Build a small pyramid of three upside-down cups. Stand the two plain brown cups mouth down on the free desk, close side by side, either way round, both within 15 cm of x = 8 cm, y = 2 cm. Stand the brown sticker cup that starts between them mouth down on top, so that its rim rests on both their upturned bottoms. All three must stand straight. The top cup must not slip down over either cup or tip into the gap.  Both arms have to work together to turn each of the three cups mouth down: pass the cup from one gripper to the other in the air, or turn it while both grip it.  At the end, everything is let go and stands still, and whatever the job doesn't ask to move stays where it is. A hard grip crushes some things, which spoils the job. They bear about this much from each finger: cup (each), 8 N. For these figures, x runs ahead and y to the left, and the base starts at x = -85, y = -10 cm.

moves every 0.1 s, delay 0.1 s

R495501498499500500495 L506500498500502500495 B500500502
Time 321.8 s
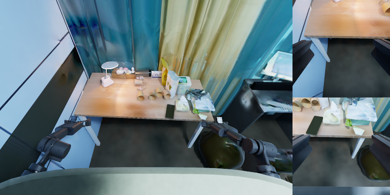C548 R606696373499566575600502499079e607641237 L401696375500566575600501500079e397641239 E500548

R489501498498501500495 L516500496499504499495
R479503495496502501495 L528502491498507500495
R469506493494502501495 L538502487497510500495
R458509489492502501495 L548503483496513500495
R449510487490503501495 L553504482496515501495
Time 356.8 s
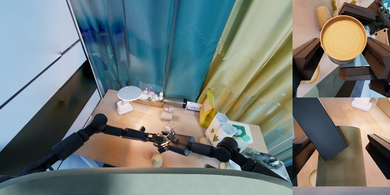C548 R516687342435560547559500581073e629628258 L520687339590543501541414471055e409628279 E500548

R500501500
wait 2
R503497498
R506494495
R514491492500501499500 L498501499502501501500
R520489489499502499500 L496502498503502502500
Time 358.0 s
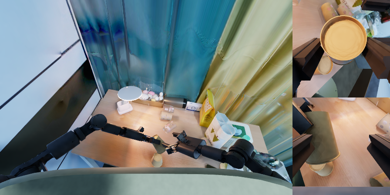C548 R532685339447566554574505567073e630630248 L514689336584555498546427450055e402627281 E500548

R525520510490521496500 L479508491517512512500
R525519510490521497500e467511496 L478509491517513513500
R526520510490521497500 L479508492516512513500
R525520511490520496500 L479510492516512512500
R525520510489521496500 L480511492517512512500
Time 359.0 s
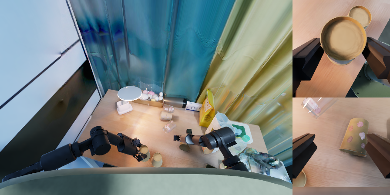C548 R561707350502591542599504486069e593637252 L498709329552585511531493405055e398631274 E500548

R518514509492516497500 L501518499505504503500e519509482
R513510506494511498500 L502509498
R507505504497506499500 L500503500
R503503502499503500500
Le505502496
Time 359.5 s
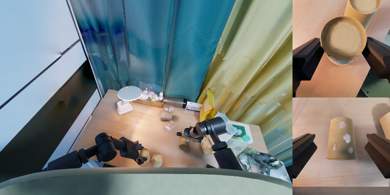C548 R567712353511594533595500468069e585634260 L498713328550586512527498404055e402633270 E500548

Le506502496
hold
hold
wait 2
R500503501 L500503500
R501506502 L500505499
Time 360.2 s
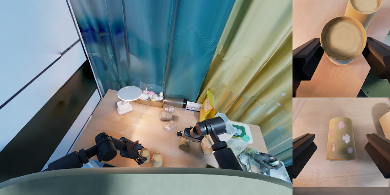C548 R567712353512594532595499468069e585634261 L498714328550586512527498404055e403634269 E500548

R502513504500499500500 L500508499
R502518506 L500511500
R502519506500499500500 L500510500e506503492
R502519506 L500507500e506503491
R502518507 L501504499
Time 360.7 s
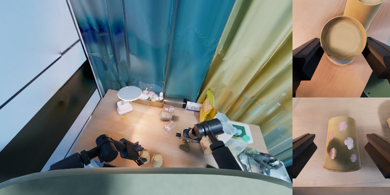C548 R568721356511594532595500469069e585633263 L498718328550586512527498404055e405634268 E500548

R502517507 L500503500
R502516506
R502515506
R501511504
R500506503
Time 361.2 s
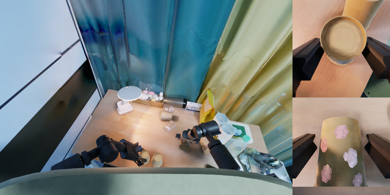C548 R569728358511594532595499469069e585632266 L498719328550586512527498404055e406634267 E500548

R500503502500499500495 L500500500500499500517
R501501501500499500495 L500500500500499500517
R500500500500500500495 L500501499500500500514
R500500500500500500495
R500500500500500500495
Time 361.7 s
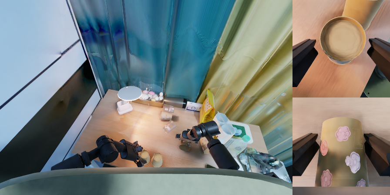C548 R569729359511594532595499470063e585632267 L498719328550586513528498404071e406634267 E500548

R500501500500500500495
hold
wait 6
R501495501 L498495500
R501490503 L497491499
R498482504501498500500 L494483499
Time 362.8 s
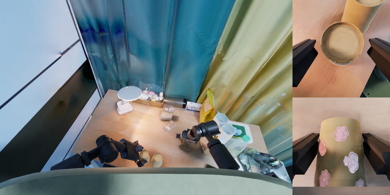C548 R569728359511594532595499470059e585632266 L498717328550585513528498404071e405635266 E500548

R495475504502496500500 L491478499499499499500
R488473501505491502500 L494476500495497496500
R482475495507487503500 L497475501492495495500
R476480489509484503500 L502478505490492492500
R472483487511481503500 L506482507487490490500
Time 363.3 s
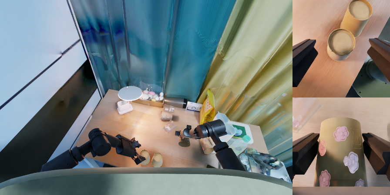C548 R563715360502591542599504486059e591635260 L496705328555583509533488406071e401634267 E500548

R471484486511480504500 L508484507485489490500
R471483487510480504500 L510483508486489489500
R470483487511480503500 L510483508486490489500
R470482487511481504500 L509484507485490489500
R470483486510481504500 L509483508485489489500
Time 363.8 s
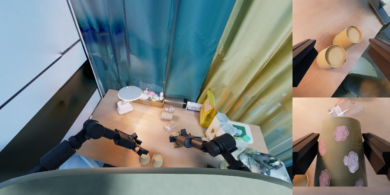C548 R547705353478580556597510524059e606637248 L500697332569572501545458421071e402633271 E500548

R470482487511480504500 L510483507485489489500
R470482487511480504500 L510483508485489489500
R471483487511480503500 L509483508485490489500e498497506
R471482487511480503500 L509483508486490489500e497497505
R471482487511481504500 L509483509486489490500
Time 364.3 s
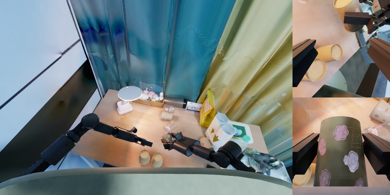C548 R530695346451565558579507560059e623633249 L505688336583556498546429447071e404631273 E500548

R475483489509483504500 L508486507487490491500
R478485491508485503500 L507487506489492491500
R485490495506490502500e511489519 L505491504492494494500
R490493497503494502500 L503495502495496496500e494499502
R496497499 L502498501498499498500e493499503
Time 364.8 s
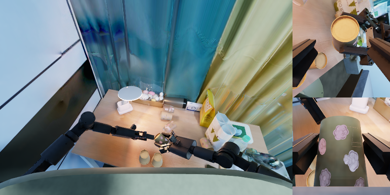C548 R517688341432554550560500580059e634626259 L509681339591542502541414470071e405631273 E500548

hold
hold
hold
hold
L504502499
L509504499
